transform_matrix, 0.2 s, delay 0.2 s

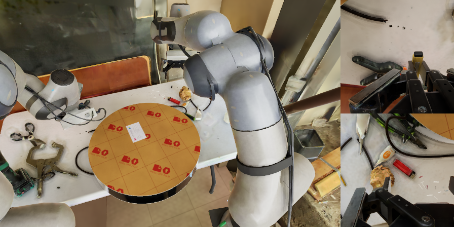R 672 -185 182, -11 7 -99, 5 100 7, 88. L 544 321 115, 33 25 -91, -48 87 7, 14. Camera -187 -10 865, 67 -12 -73, -17 -99 0
right matrix: -0.993 0.051 -0.111 0.672 0.043 0.996 0.073 -0.185 0.114 0.068 -0.991 0.182; gripper: 0.088
left matrix: -0.813 -0.479 0.329 0.544 -0.414 0.875 0.251 0.321 -0.408 0.068 -0.910 0.115; gripper: 0.014

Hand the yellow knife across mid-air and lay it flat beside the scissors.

right matrix: -0.990 -0.115 -0.085 0.686 -0.118 0.992 0.034 -0.210 0.081 0.044 -0.996 0.150
left matrix: -0.665 -0.673 0.324 0.560 -0.592 0.739 0.321 0.375 -0.455 0.022 -0.890 0.080; gripper: 0.000
